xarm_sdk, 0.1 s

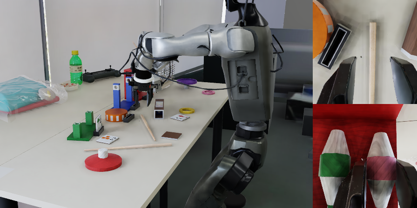R 451 -166 63, 75 -14 -65, 18 98 -1, 24. L 312 67 57, 13 -21 -97, -85 -53 0, 32. Camera -159 1178 400, 34 -90 -27, -93 -35 0
right.set_servo_cartesian([451.3, -165.9, 63.5, -179.3, 49.4, 170.1])
right.set_gripper_position(241)
left.set_servo_cartesian([312.4, 67.1, 57.2, -179.9, -14.6, -58.0])
left.set_gripper_position(326)

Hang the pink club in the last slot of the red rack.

right.set_gripper_position(149)
left.set_servo_cartesian([312.2, 67.0, 57.3, -180.0, -14.6, -58.0])
left.set_gripper_position(319)
